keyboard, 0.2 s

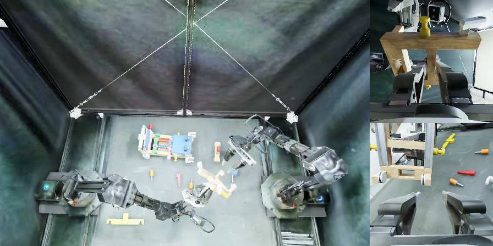R 216 1072 308, -69 41 -60, -50 33 80, 34. L 143 1025 221, 76 -51 40, -58 -82 6, 14. Camera 1236, 3 90 44, 100 -3 0

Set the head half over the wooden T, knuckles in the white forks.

R> x1 L> f3 s1 i1 e1 j1 x14
